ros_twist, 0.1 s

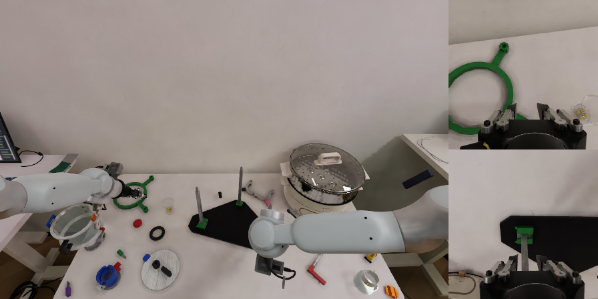R 495 -140 99, 50 -12 -86, 26 97 1, 31. L 677 375 69, 46 -16 -87, -20 -98 7, 34. Camera 100 -9 833, 76 2 -65, 2 -100 -1

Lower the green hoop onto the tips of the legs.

right_twist: {linear: {x: 0.005, y: -0.003, z: 0.004}, angular: {x: 0.00, y: 0.00, z: 0.00}}
right_gripper: {position: 0.032}
left_twist: {linear: {x: 0.035, y: 0.041, z: -0.020}, angular: {x: 0.12, y: -0.09, z: -0.01}}
left_gripper: {position: 0.035}
